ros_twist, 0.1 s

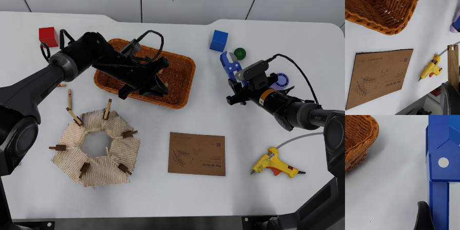R 433 -258 109, 75 32 -58, 45 -88 10, 44. L 351 -25 187, -9 -72 -69, 23 -69 69, 6. Camera 3 7 862, 38 -8 -92, -2 -100 7

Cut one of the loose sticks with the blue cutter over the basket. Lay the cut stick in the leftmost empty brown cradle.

right_twist: {linear: {x: -0.067, y: -0.106, z: -0.055}, angular: {x: 0.05, y: 0.34, z: -0.63}}
right_gripper: {position: 0.041}
left_twist: {linear: {x: -0.065, y: -0.001, z: -0.024}, angular: {x: 0.00, y: -0.41, z: -0.54}}
left_gripper: {position: 0.000}
